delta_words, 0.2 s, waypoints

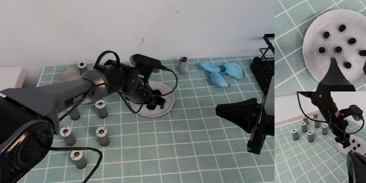R 153 373 281, -81 32 49, 51 1 86, 0. L 5 521 443, 26 86 43, 86 0 -51, 42. Camera 566, -4 74 67, 100 5 0

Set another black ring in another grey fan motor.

R right 0 L down 4 near 2 tipaway 0 open 1
